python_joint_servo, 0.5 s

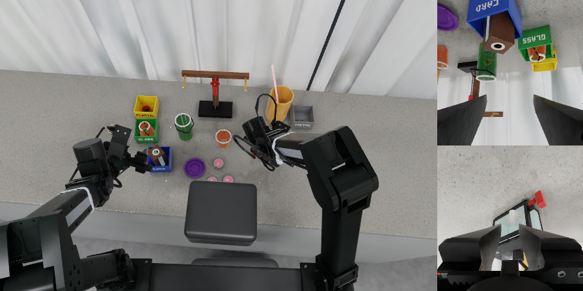R joints 26 116 61 -16 22 55, 380 -147 87, 39 -25 -89, 55 84 1, 25. L joints 14 80 26 12 24 22, 337 264 183, 74 -23 -63, 30 95 0, 55. Camera -17 17 920, 45 1 -89, 2 -100 0
right.servo_j([0.449, 2.025, 1.061, -0.286, 0.391, 0.965])
right.gripper.move(0.025)
left.servo_j([0.238, 1.397, 0.445, 0.201, 0.412, 0.382])
left.gripper.move(0.055)

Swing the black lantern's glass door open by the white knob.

right.servo_j([0.443, 2.045, 1.072, -0.280, 0.399, 0.974])
right.gripper.move(0.026)
left.gripper.move(0.056)
